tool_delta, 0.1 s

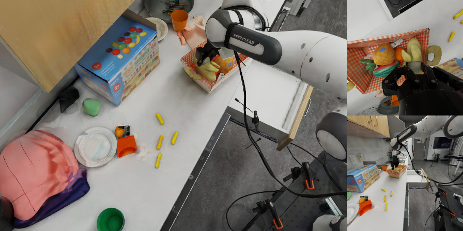R 123 797 638, -25 97 -1, -82 -22 -52, 45. Camera 906, 0 89 45, 100 0 0

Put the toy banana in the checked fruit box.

R495500512497498498462
